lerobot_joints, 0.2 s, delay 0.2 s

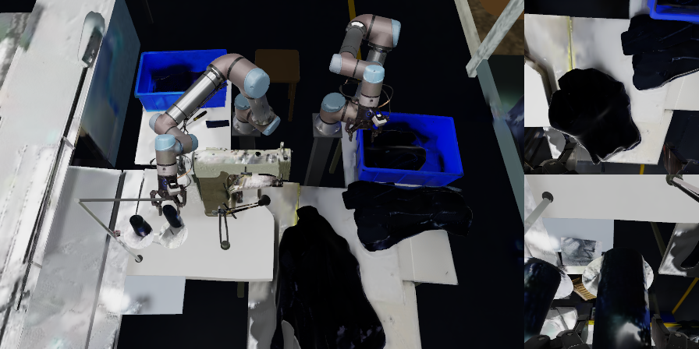R joints 48 -76 87 -137 -62 -32, 698 -506 597, 70 0 -71, 0 100 0, 67. L joints 72 -127 111 -102 -82 -14, 372 287 653, 49 -1 -87, 2 100 0, 88. Camera 1272 -132 2087, -45 0 -89, -2 100 1
{"right_j1.pos": 48.2, "right_j2.pos": -76.4, "right_j3.pos": 87.4, "right_j4.pos": -137.2, "right_j5.pos": -62.2, "right_j6.pos": -32.1, "right_grip.pos": 77, "left_j1.pos": 71.9, "left_j2.pos": -126.6, "left_j3.pos": 110.9, "left_j4.pos": -102.1, "left_j5.pos": -82.0, "left_j6.pos": -14.3, "left_grip.pos": 100}

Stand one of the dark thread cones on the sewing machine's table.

{"right_j1.pos": 48.3, "right_j2.pos": -76.1, "right_j3.pos": 87.5, "right_j4.pos": -137.6, "right_j5.pos": -62.2, "right_j6.pos": -32.0, "right_grip.pos": 17, "left_j1.pos": 71.9, "left_j2.pos": -126.6, "left_j3.pos": 110.9, "left_j4.pos": -102.1, "left_j5.pos": -82.0, "left_j6.pos": -14.3, "left_grip.pos": 100}
